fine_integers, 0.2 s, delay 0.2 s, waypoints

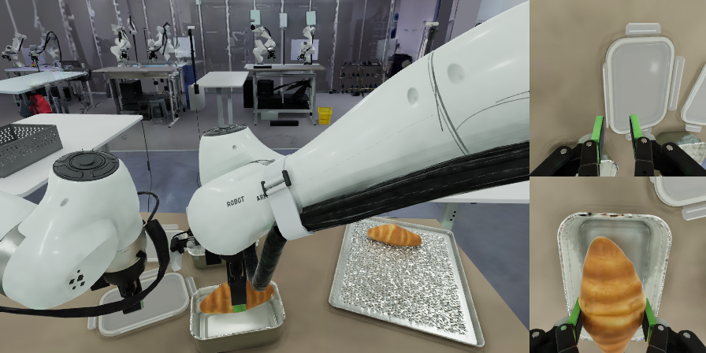R 367 18 94, -1 -1 -100, 98 18 -1, 63. L 347 214 110, 30 14 -95, 85 41 32, 28. Camera -80 -44 573, 90 1 -44, 1 -100 -1
36725,1817,9369,20046,24171,-190,6318,34669,21363,10968,15625,24822,4101,2798

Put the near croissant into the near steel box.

36852,1980,5835,20126,24127,-104,2278,34656,21358,10951,15816,24721,4089,2875
